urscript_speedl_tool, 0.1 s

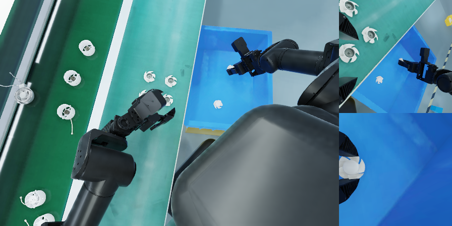R 324 1023 460, -20 94 27, 81 0 59, 36. L -12 685 190, 52 69 51, 59 14 -80, 62. Camera 766, 0 98 22, 100 0 0

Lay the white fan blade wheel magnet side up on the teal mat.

speedl(in_tool([0.026, -0.044, -0.171, 0.29, -0.27, 0.15]), a=5) # right
rq_move(187) # right
speedl(in_tool([0.000, 0.000, 0.000, 0.00, 0.00, 0.00]), a=5) # left
rq_move(88) # left
